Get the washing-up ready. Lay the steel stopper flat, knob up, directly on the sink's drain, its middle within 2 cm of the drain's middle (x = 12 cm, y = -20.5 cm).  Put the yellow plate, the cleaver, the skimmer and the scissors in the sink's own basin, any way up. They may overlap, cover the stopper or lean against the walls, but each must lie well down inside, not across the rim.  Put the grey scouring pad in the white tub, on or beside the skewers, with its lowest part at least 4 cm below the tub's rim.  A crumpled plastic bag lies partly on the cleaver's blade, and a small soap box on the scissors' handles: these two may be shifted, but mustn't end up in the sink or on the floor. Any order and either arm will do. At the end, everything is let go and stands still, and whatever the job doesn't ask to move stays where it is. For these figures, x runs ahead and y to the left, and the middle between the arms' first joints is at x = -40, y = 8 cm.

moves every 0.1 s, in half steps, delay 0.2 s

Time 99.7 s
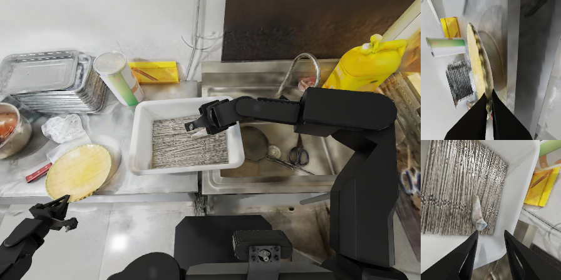C565 R496645340465585540466449579047e584578303 L371671275511552585493585448006e388582201

L508434507512500500495
L508434507512500500495
L509426508511502497495
L507410508514502499495
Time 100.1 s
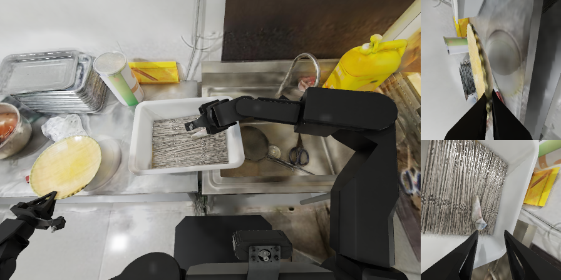C565 R496644340465585540466449579047e584578303 L370658276510547588494588453006e392575194

L501430505511500501495
L505446503507500500495
L510450506508502498495
L509448505509502501495
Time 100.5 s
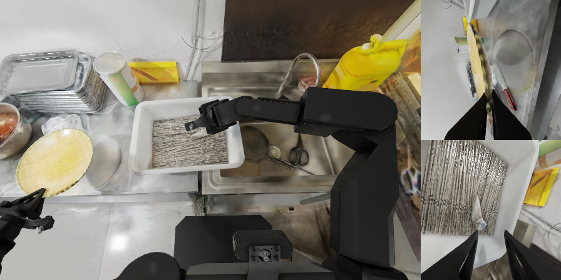C565 R496644340465585540466449579047e584578303 L369647276510543590495590457006e395571189

L505456503507500500495
L507462504505502499495
L510466503
L507468504506500501495
